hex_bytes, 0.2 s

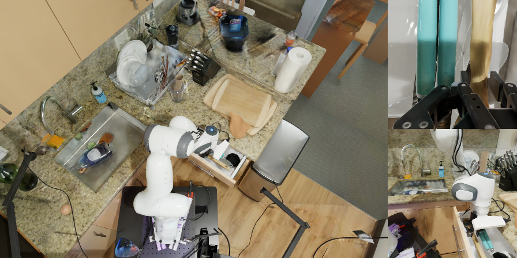R 85 1555 593, -2 100 -2, -58 -3 -81, 33. Camera 1617, 0 89 45, 100 0 0

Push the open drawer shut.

80280B6FB800800800A00
